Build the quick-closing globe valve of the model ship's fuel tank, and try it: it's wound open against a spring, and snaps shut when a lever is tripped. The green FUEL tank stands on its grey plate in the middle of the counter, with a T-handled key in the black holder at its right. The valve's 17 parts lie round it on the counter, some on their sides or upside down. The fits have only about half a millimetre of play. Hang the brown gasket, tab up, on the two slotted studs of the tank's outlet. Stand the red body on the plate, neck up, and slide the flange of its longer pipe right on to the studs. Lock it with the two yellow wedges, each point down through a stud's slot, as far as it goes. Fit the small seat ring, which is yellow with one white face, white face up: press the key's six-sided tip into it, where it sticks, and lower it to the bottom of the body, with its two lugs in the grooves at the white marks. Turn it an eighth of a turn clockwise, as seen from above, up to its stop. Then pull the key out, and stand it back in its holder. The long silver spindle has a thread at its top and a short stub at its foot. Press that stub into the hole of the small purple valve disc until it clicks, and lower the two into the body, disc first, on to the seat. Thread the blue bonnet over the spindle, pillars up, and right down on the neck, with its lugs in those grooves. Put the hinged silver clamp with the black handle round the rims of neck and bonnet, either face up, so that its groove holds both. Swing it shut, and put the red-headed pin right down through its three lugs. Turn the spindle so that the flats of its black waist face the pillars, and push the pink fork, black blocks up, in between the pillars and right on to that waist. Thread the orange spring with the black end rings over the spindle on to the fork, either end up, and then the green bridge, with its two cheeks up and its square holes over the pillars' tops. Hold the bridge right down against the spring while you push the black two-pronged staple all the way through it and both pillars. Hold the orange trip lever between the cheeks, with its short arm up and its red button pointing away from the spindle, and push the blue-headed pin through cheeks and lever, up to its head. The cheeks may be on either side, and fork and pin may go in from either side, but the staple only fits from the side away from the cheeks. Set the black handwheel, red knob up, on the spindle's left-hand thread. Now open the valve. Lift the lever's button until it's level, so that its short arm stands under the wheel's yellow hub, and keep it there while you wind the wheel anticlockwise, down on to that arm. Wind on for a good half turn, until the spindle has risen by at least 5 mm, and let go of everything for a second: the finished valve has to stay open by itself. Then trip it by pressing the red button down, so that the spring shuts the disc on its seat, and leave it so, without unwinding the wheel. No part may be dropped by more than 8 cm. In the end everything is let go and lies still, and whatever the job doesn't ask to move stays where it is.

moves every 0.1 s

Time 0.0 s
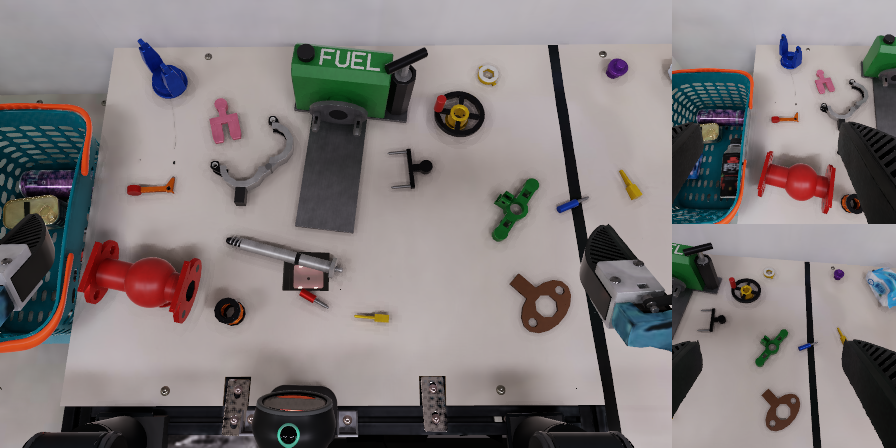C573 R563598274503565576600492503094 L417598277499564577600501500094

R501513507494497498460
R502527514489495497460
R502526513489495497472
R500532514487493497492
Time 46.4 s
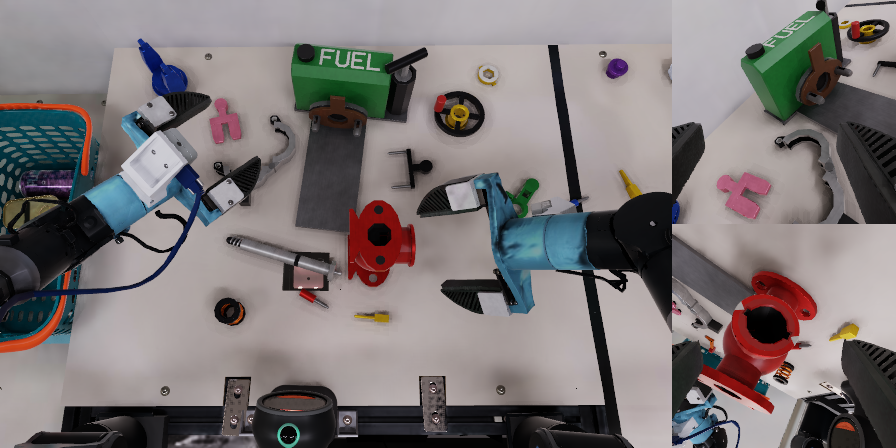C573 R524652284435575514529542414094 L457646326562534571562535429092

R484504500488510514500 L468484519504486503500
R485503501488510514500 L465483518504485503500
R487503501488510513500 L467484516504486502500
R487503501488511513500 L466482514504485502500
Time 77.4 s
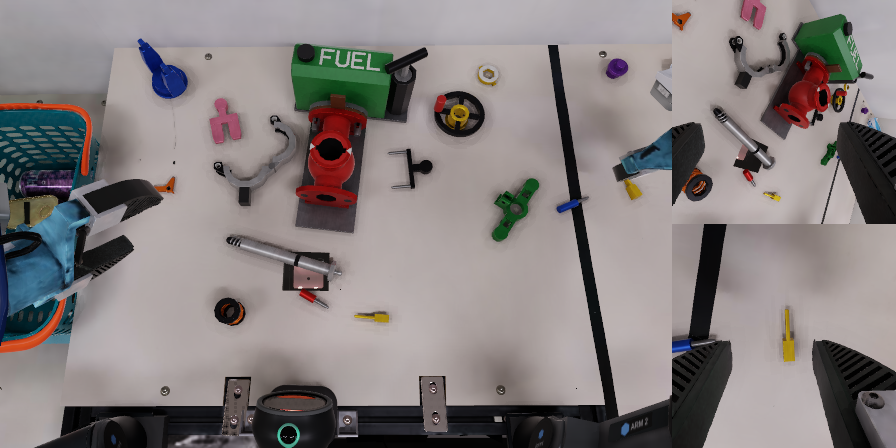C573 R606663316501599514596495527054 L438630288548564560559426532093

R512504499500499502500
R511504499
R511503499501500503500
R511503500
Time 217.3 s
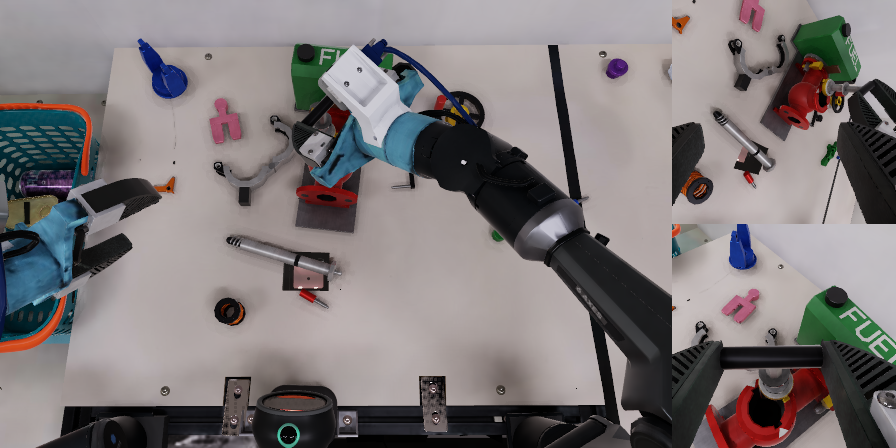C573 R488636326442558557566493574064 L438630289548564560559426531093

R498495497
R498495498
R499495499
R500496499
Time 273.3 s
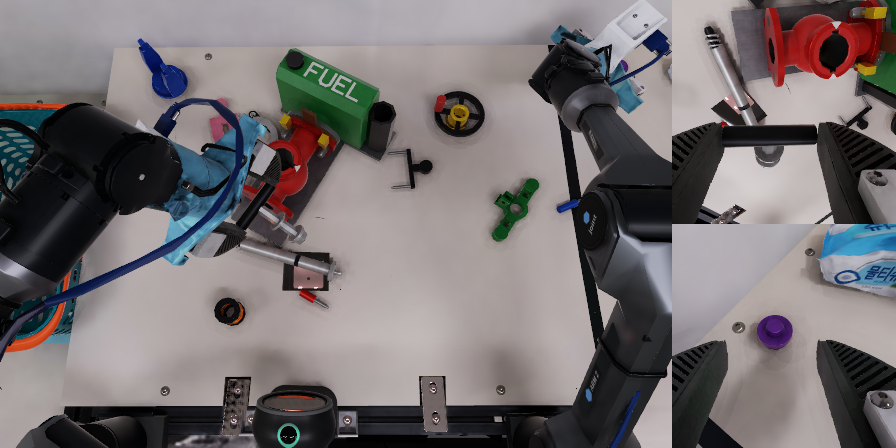C573 R606668363565560546558499419059 L469635295522595522557469576064

L500465525525513507490
L504465529525514507490
L507466531525514507490
L512469535524514509490
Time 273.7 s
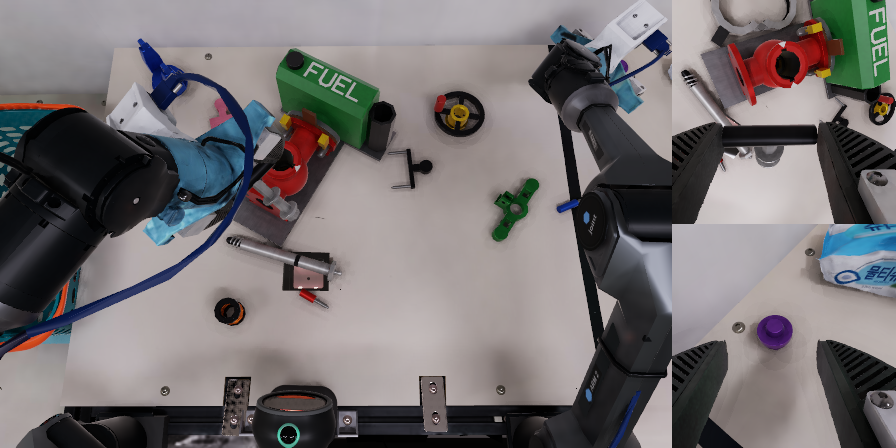C573 R606668363565560546558499419059 L470626300519590538571460558064

L517470537524514510490
L524476541523515511490
L529483544521515512490
L523490535515511509490
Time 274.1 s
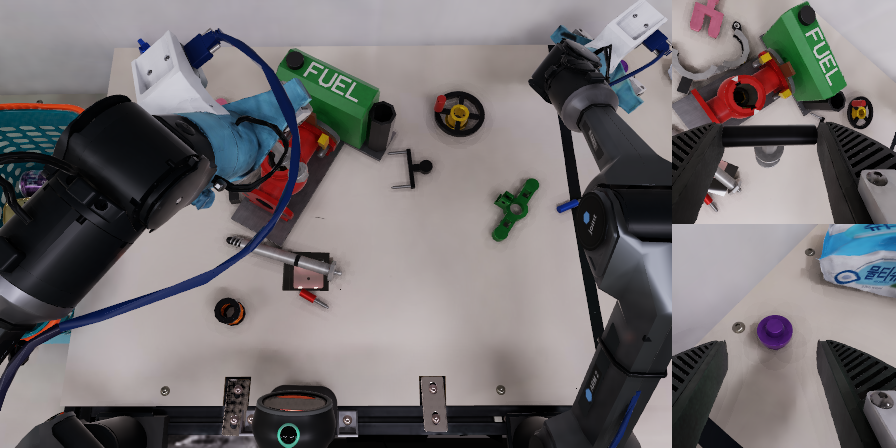C573 R606668363565560546558499419059 L476620310516584552583460539064

L526494534514510509490
L530497535514510509490
L530498534513510509490
L533501535513511510490
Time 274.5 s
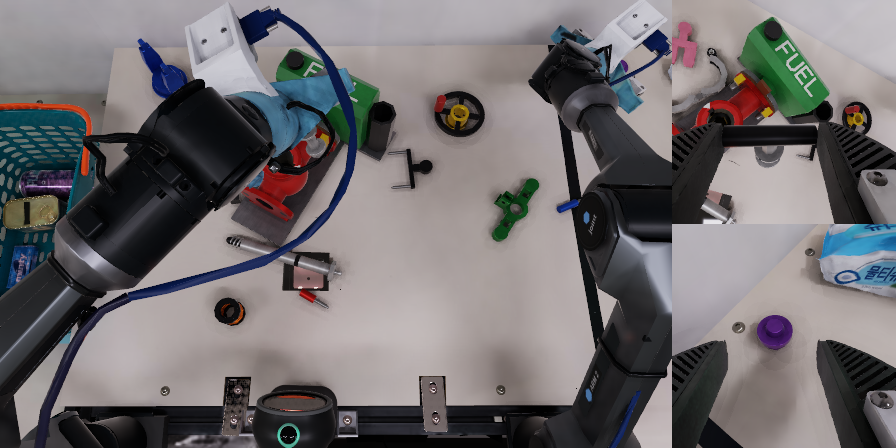C573 R606668363565560546558499419059 L483620318512581558590467527064

L536502535514512510490
L536502533513511509490
L535503530513511509490
L534503527512510508490
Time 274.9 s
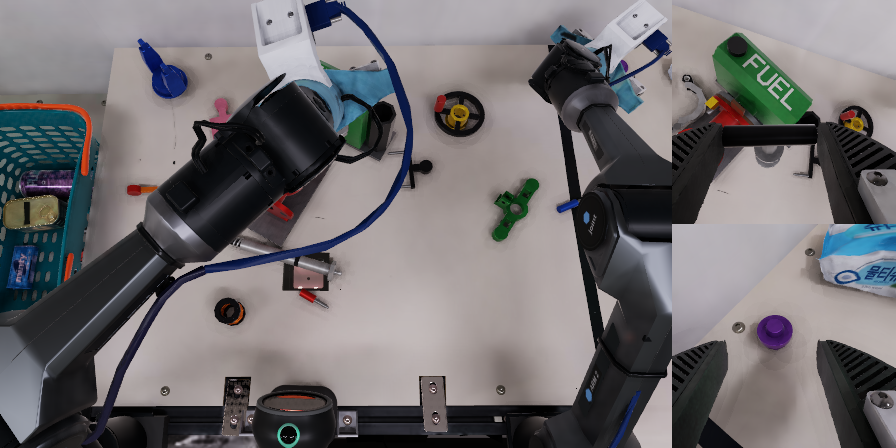C573 R606668363565560546558499419059 L493624325510577563596476515064

L529502523511509507490
L525501520510508505490
L522500518509507504490
L521499517509507503490
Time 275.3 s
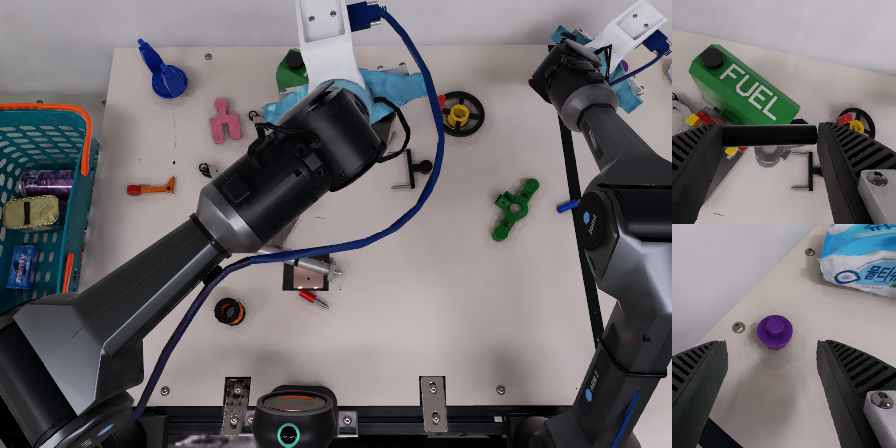C573 R606668363565560546558499419059 L499626329508574566598482508064

L521499516509507503490
L522500515509507503490
L522501515509507504490
L522501514508507504490
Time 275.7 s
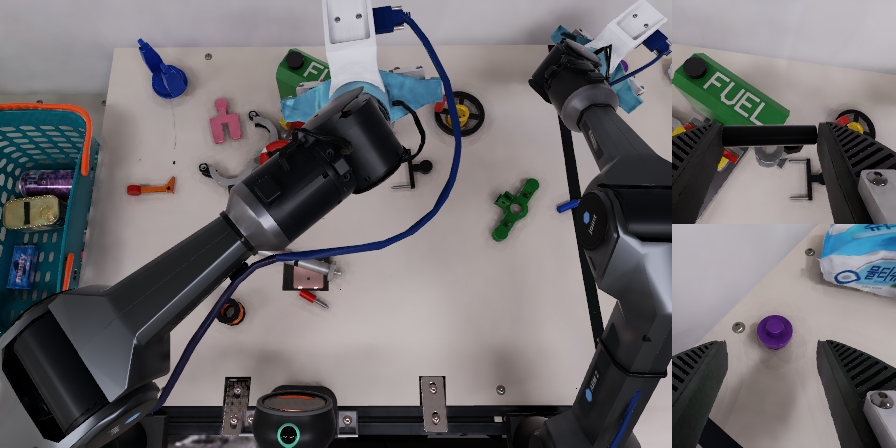C573 R606668363565560546558499419059 L503628331508572569599486503064

L522501514508507503490
L521501513508507503490
L520501512508506502490
L518501511508506502490
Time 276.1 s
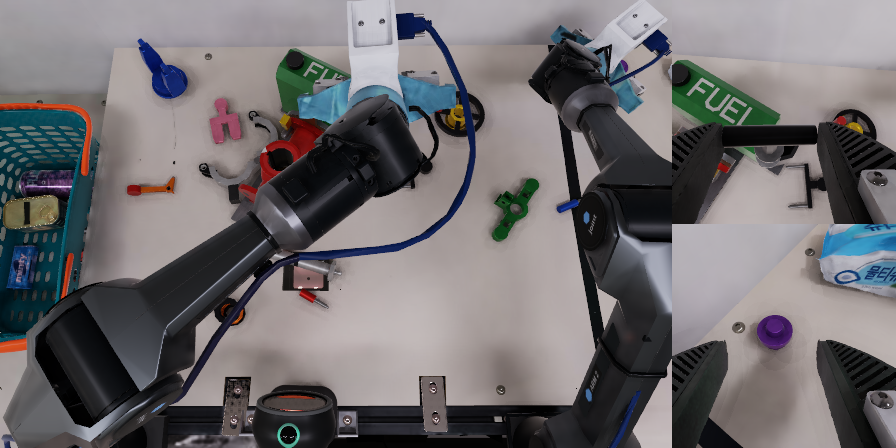C573 R606668363565560546558499419059 L507631333508570571600491499064

L517500511507506501490
L514501510506505500490
L512502509506504500490
L511503508505504500490
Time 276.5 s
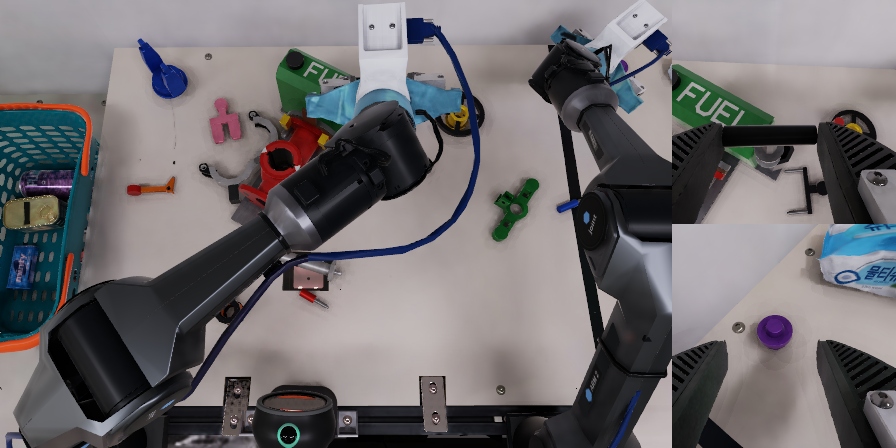C573 R606668363565560546558499419059 L509632334508569572600492496064

L510503507505504500490
L509503506504503499490
L509501506504503499490
L509500506504503499490
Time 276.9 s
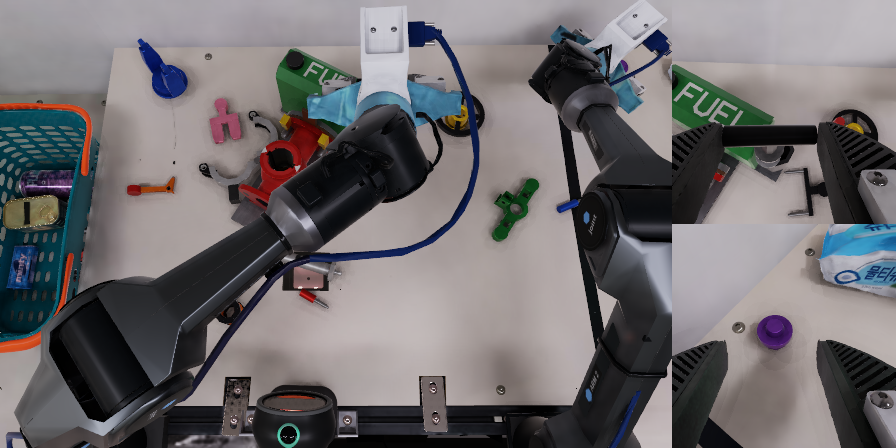C573 R606668363565560546558499419059 L509633334508569572600493496064

L509499506504503499490
L508499506504503499490
L507500505503502499490
L504500503
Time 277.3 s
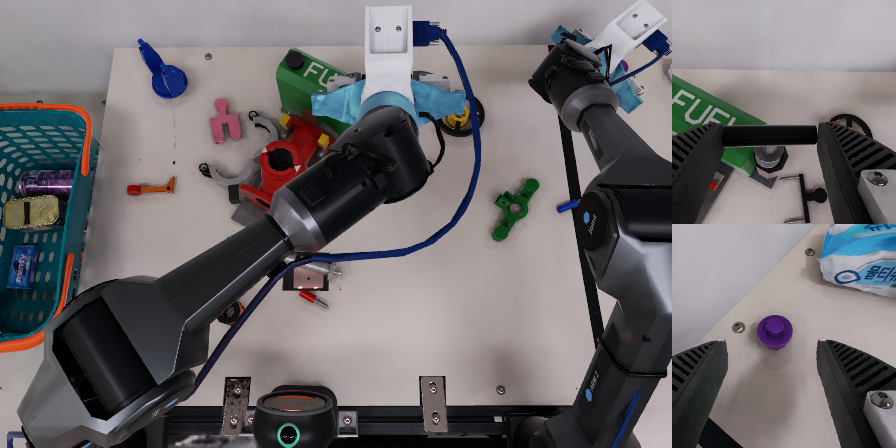C573 R606668363565560546558499419059 L511633336510567574599492493064

L502500501
hold
hold
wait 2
L500503500501500500490
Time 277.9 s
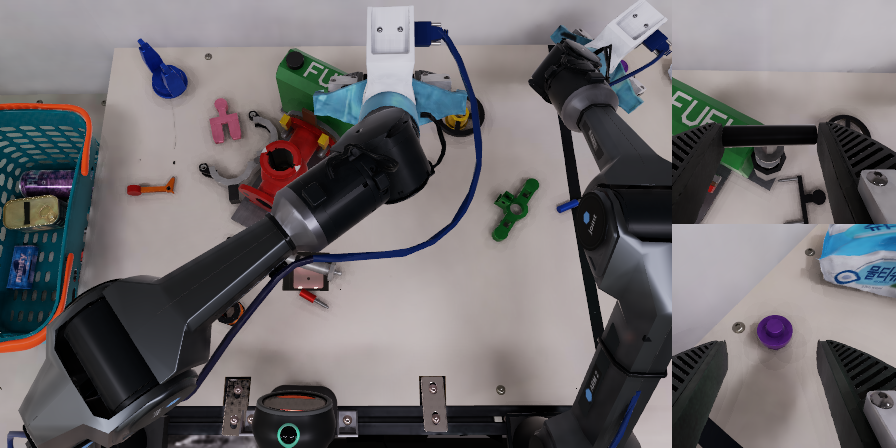C573 R606668363565560546558499419059 L511633336510566574599492493064

L500505501
L501507501502500499490
L501504501
hold
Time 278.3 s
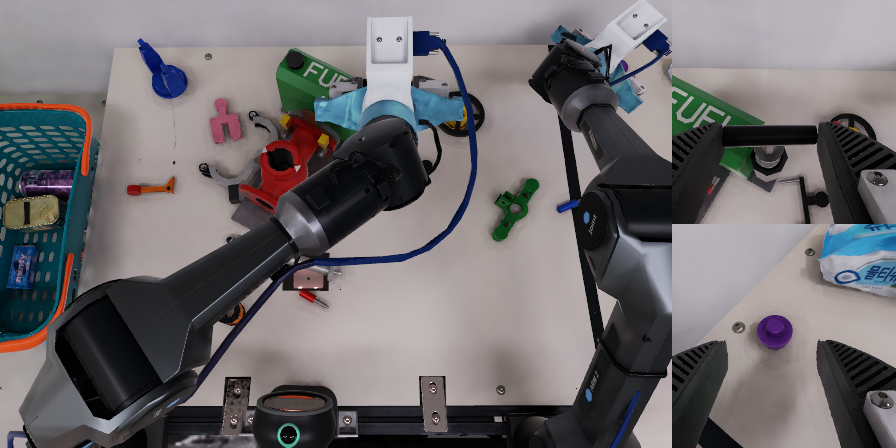C573 R606668363565560546558499419059 L511636336510565575599492493064

L500497500
L500496499
L500496499
L500496499
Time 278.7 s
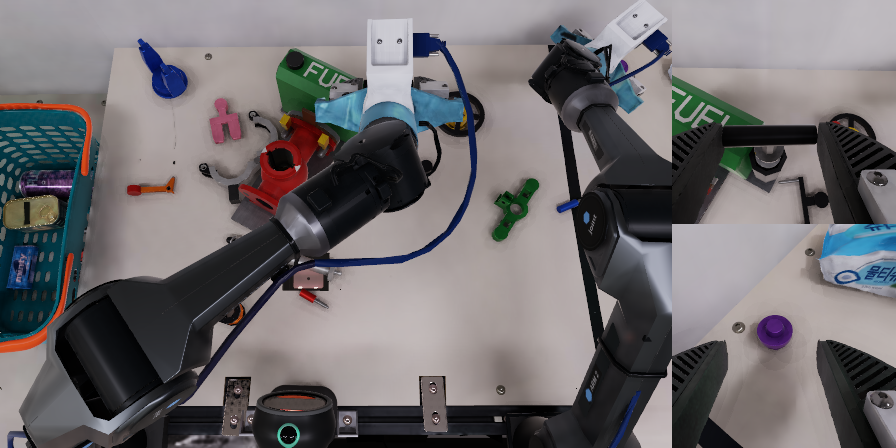C573 R606668363565560546558499419059 L511637336511565575599492493064

L500495500
L499496500
L499498500
hold
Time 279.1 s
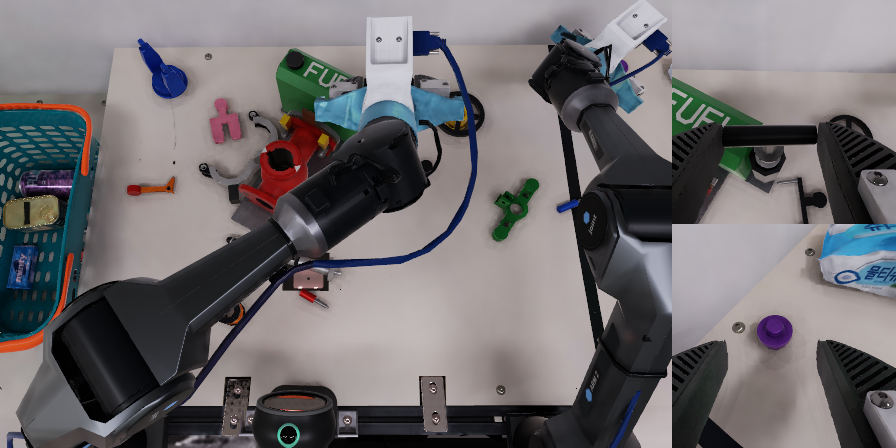C573 R606668363565560546558499419059 L511636336511565575599491493064

hold
hold
hold
L499501501
L499501502
L499501502
L499501502
L499501502
L499501502
hold
hold
L500501502
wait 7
L500501499500499499490
L500502498
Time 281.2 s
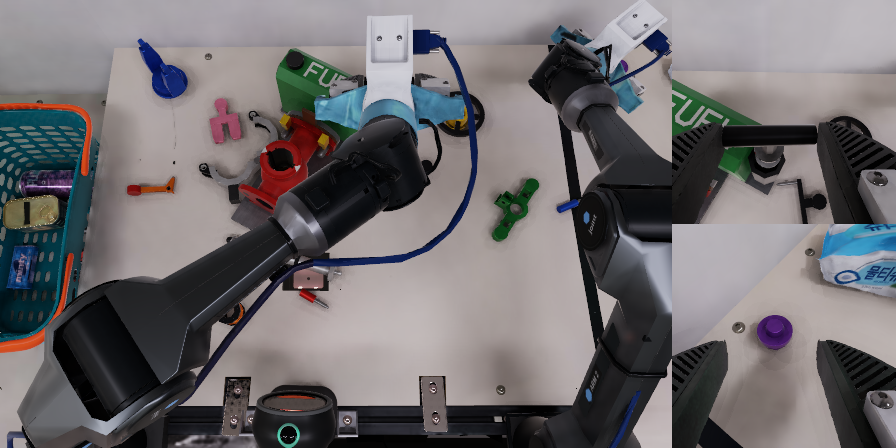C573 R606668363565560546558499419059 L511636336511564576599491493064

L500503498
L499505499
L498505499
L498505500
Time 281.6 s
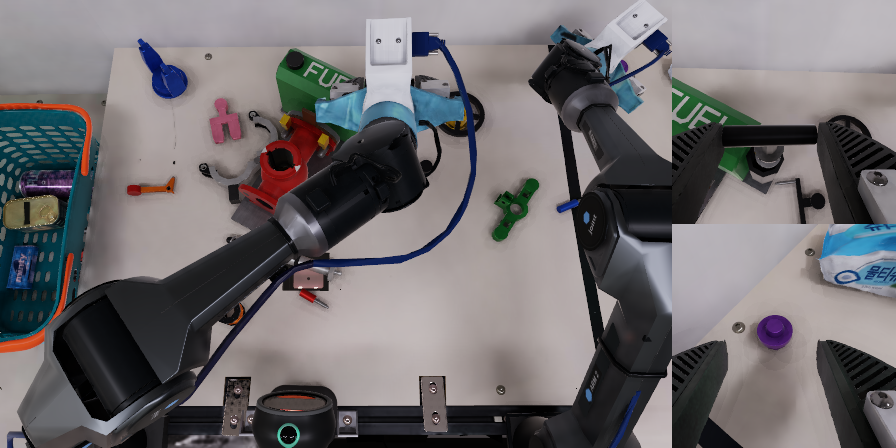C573 R606668363565560546558499419059 L512637336512565575599490493064

L498510500
L498514500
L499518500
L499519500
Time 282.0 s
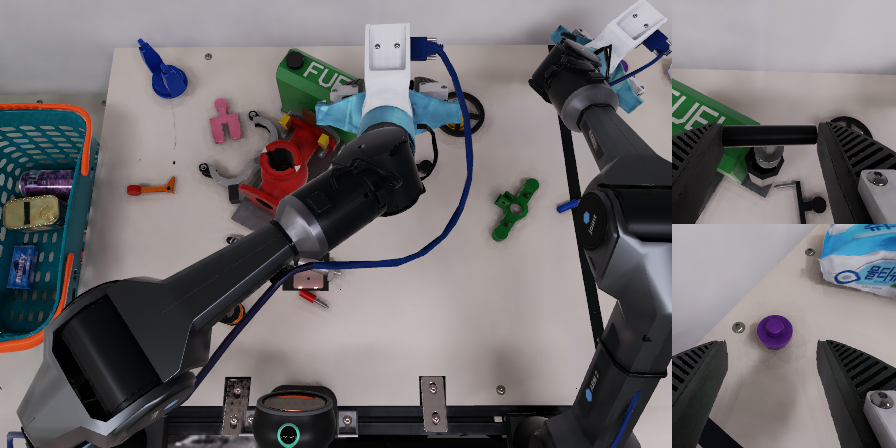C573 R606668363565560546558499419059 L512638337512563577599490493064

L498520498
L498523497
L499526497
L499528497498500502490
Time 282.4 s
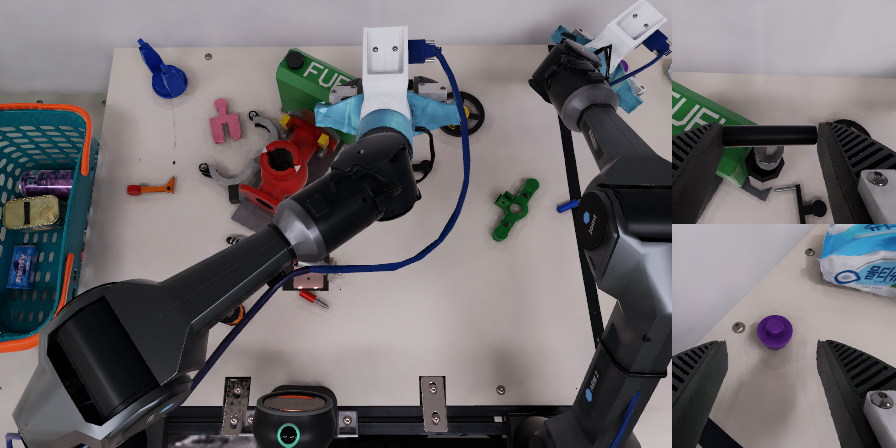C573 R606668363565560546558499419059 L511638337513561578599489492064

L499530497497500502490
L500532497496500502490
L500534496496499502490
L500534496495499502490
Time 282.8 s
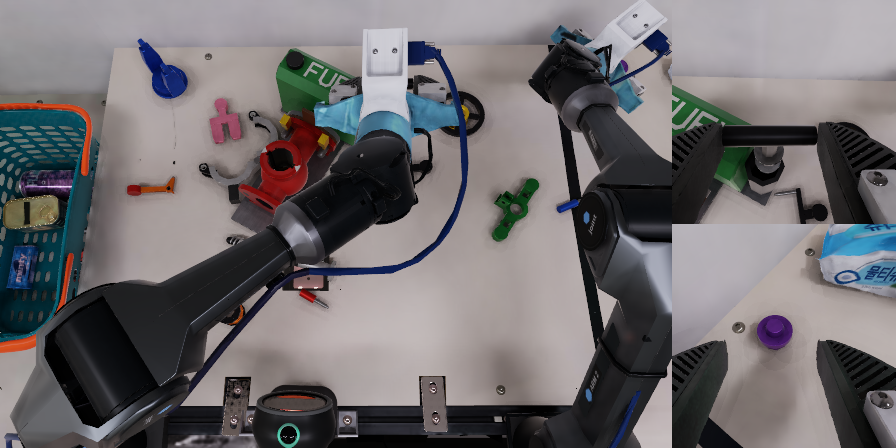C573 R606668363565560546558499419059 L512638337513559579599489492064

L500534495495499502490
L499534495494499502490
L500533495494499502490
L500533495494499503490
L500534494494499503490
L499532495494499502490
L499532495494499502490
L499532495494499502490
L499532495494499502490
L500532495494499502490
L500532495494499502490
L500532494494499502490
L500532494494499503490
L499532495494499502490
L499532495494499502490
L500500500500500500490
hold
L500504499
L500504500
L500498500
L500486500
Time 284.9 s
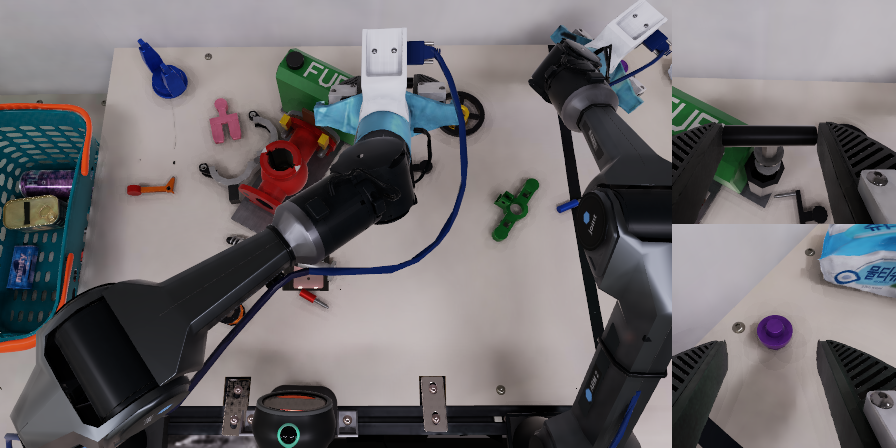C573 R606668363565560546558499419059 L512638338513559579599489492064

L500480500500500500490
L500482499
L498483500
L498485500
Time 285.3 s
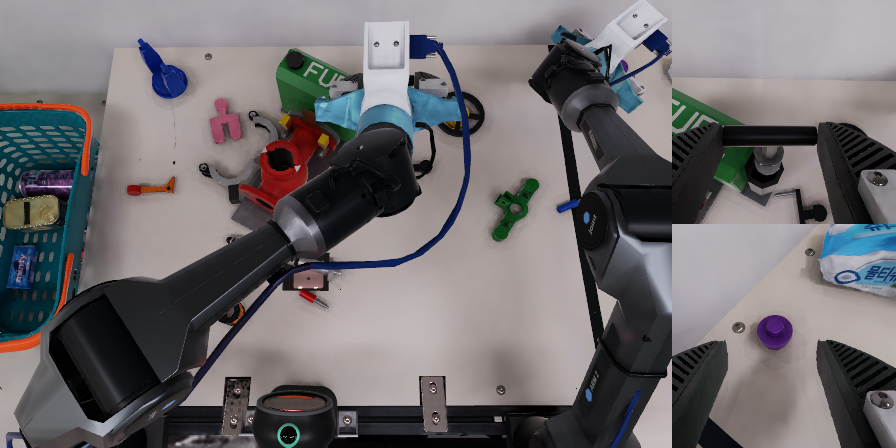C573 R606668363565560546558499419059 L512637338513561578599490492064

L498486500
L498486500
L498486500
L498488500
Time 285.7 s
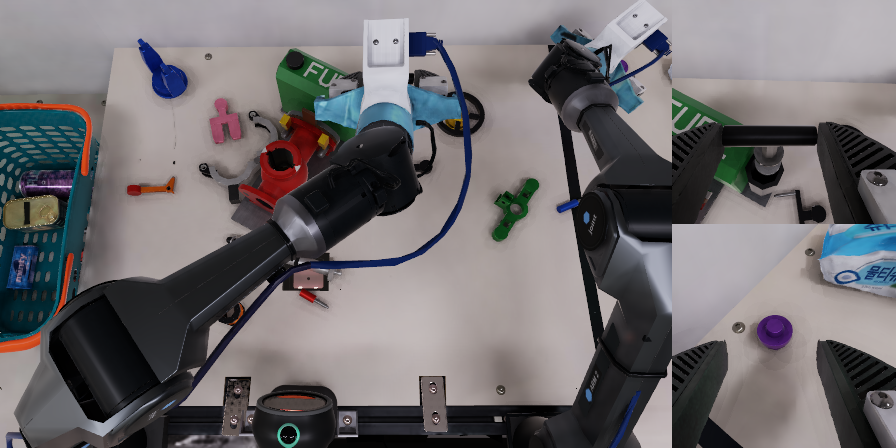C573 R606668363565560546558499419059 L512636338513560579599489492064

L499490499
L499492499
L499494499
L499497499
